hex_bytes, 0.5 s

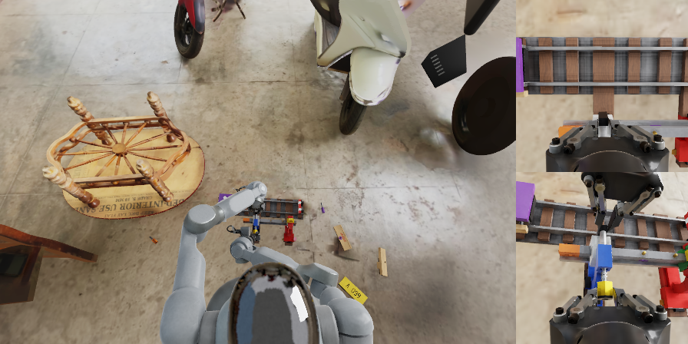R -29 1413 381, 18 86 47, 98 -18 -4, 22. L -23 1414 488, -2 100 -1, 100 2 -4, 14. Camera 1541, -1 88 47, 100 1 0

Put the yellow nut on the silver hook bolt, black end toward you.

8477F782B800800800FFF80A7F47FD807803800FFF
